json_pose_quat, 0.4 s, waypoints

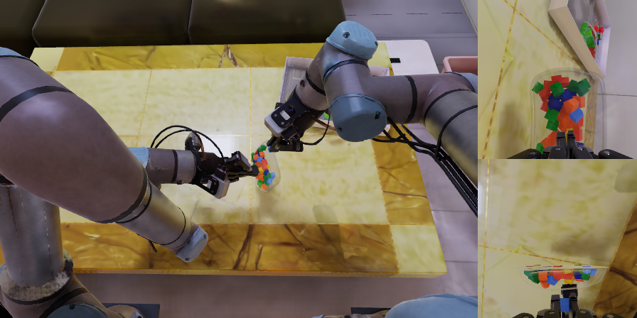R 409 -47 187, -9 39 -92, -98 -21 1, 11. L 385 1 106, 21 -84 -50, 12 -49 86, 4. Camera 1 -1 857, 49 5 -87, 2 -100 -4
{"right": {"position": [0.409, -0.047, 0.187], "rotation": [0.125, -0.762, 0.614, 0.161], "gripper": 0.011}, "left": {"position": [0.385, 0.001, 0.106], "rotation": [0.494, 0.861, 0.103, 0.060], "gripper": 0.004}}

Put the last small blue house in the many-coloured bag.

{"right": {"position": [0.411, -0.045, 0.149], "rotation": [0.127, -0.763, 0.613, 0.161], "gripper": 0.000}, "left": {"gripper": 0.000}}
